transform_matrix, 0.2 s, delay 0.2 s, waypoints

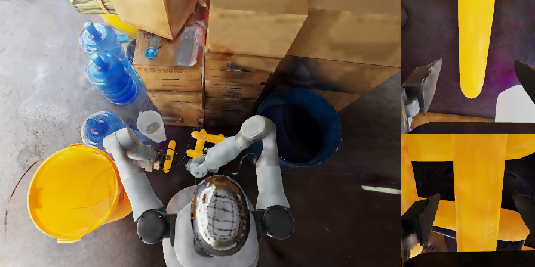R 340 4 272, 35 -16 -92, -89 26 -38, 76. L 383 296 114, 17 -19 -97, 20 97 -16, 75. Camera 77 39 1565, 31 0 -95, -3 -100 -1
right matrix: -0.297 -0.888 0.351 0.340 -0.954 0.256 -0.158 0.004 0.050 -0.382 -0.923 0.272; gripper: 0.076
left matrix: -0.965 0.200 0.170 0.383 0.167 0.967 -0.192 0.296 -0.203 -0.157 -0.967 0.114; gripper: 0.075

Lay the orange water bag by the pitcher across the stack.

right matrix: -0.294 -0.891 0.345 0.324 -0.955 0.260 -0.142 -0.001 0.037 -0.371 -0.928 0.337
left matrix: -0.965 0.199 0.171 0.383 0.165 0.967 -0.192 0.296 -0.204 -0.157 -0.966 0.114; gripper: 0.076
